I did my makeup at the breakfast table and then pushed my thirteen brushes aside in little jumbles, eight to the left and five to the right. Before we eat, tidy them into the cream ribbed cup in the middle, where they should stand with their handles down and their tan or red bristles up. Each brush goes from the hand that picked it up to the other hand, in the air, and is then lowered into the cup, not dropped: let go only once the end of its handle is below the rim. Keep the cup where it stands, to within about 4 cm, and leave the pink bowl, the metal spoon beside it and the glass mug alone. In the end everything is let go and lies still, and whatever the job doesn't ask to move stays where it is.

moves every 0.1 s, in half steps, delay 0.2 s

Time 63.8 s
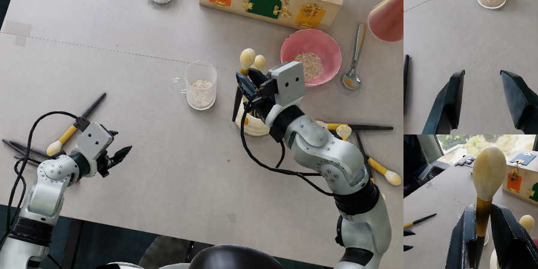C575 R514666325448529580585516550013e563670257 L453714308554564554573498431039e425673242

R530508540504504478490 L426506541479488522500
R524500527503504489490 L421502530477488523500
R516494514503504495490 L424492525479490522500
R513490509503504497490 L424486527481490522500
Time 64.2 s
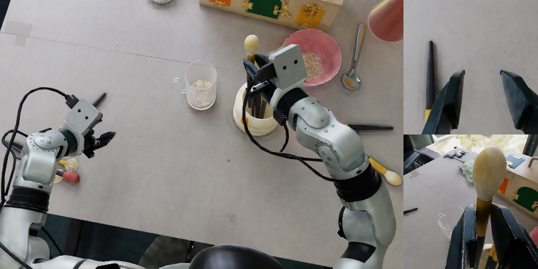C575 R517669330451535580586506550013e562666259 L444715314545577546574496433039e427670253

R511486509506504498490 L438492517484490517500
R510484508506504498490 L445488511488490516500
R510484508506504498490 L448484508492492515500
R508486506 L453480509495492512500
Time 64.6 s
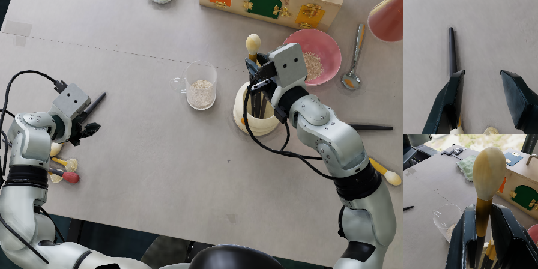C575 R517669331452535580587506550013e562665259 L438715316538584538576495435039e429667259

R508486506 L459480509496492509500
R507488504 L463478510498494509500
R505490503 L466478512500494508500
R505494503 L468480511500494508500
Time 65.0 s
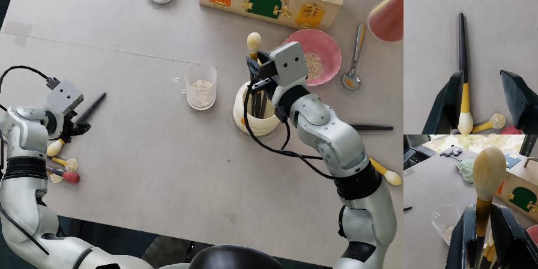C575 R518669331452534581587504549013e562665259 L433714317534588534577495436039e431666262

L474482509502494506500
L478482510501494504500
L482484509501494504500
L484484511503494503500
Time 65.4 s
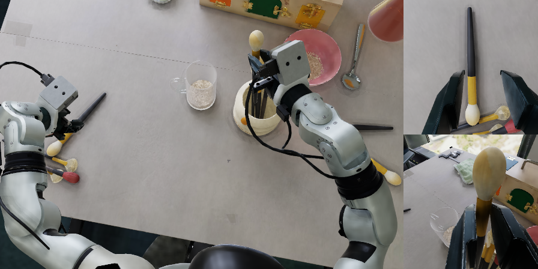C575 R518668332453533582587504548013e562665259 L431713317531589532577496436039e432665263

L486486508503496503500
L488484510504496501500
L490484509506496500500
L490486509506494500500
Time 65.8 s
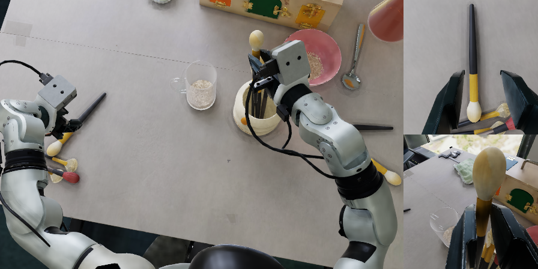C575 R518668332453533582587504548013e563665259 L430713317530590531577496437039e432665264

L492486508504496501500
L493490504
L494494502
hold
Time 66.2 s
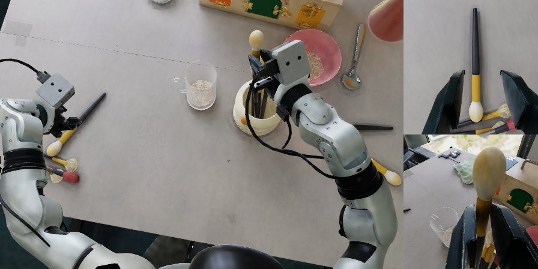C575 R518668332453533582587504548013e563665259 L429711318529589534578498438039e432665264

hold
hold
R499508498 L498502501504500499491
R499518496 L498506501505500496491
R500538494 L501524504510498491494
